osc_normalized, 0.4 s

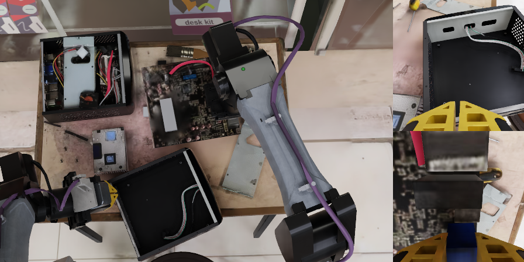R 359 -70 162, 14 3 -99, 22 -98 0, 17. L 184 157 88, 28 -81 -52, -95 -30 -4, 0. Camera 54 -22 1052, 27 1 -96, 6 -100 0

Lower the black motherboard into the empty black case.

[-0.002, 0.005, 0.000, 0.007, 0.003, 0.001, 1.00, 0.002, -0.005, 0.001, 0.000, 0.008, -0.003, 1.00]
